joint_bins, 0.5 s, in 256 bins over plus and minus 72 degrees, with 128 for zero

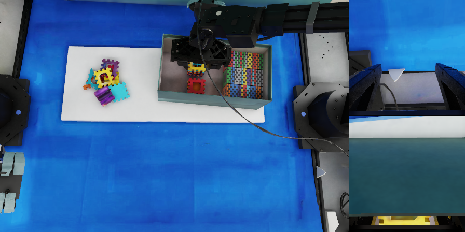R joints -21 21 14 0 56 74, 141 -87 36, -1 -1 -100, -8 -100 1, 47. L joints -53 -26 48 1 67 -52, -160 347 129, -1 -2 -100, -100 2 1, 58. Camera -130 10 655, 20 -5 -98, 1 -100 6

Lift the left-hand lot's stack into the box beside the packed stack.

128 128 128 129 128 128 247 128 128 128 128 128 128 239
